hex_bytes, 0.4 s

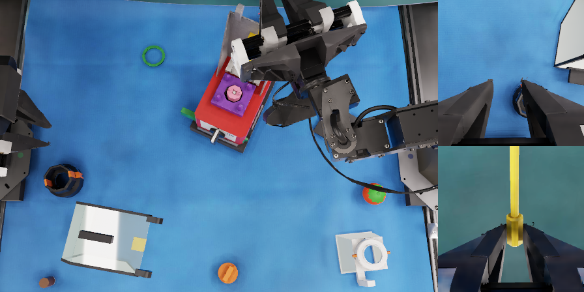R 69 408 291, -34 0 94, -94 2 -34, 11. L -257 563 146, 49 87 -1, 0 -1 -100, 22. Camera 790, 1 97 22, 100 -1 0

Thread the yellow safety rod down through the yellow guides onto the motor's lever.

82E84687C800800800FFF800800800800800800A7B
